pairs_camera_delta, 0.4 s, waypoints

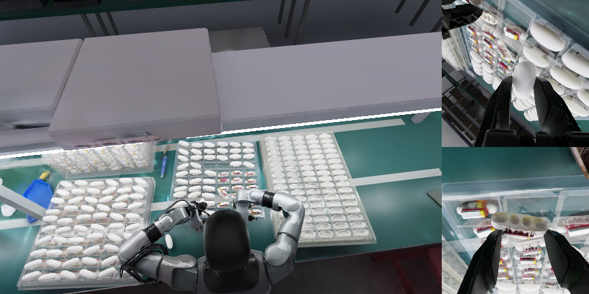R 95 270 1049, 6 45 89, -100 -4 8, 45. L -76 253 985, 42 4 91, -77 54 34, 22. Camera 1079, -3 -57 -82

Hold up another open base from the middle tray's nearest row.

R: position x=-7 y=+0 z=-5 rotation rx=-0.4 ry=-1.4 rz=-0.3 grip=-11 | L: position x=+0 y=+0 z=+0 rotation rx=-0.1 ry=+0.0 rz=+0.0 grip=-6
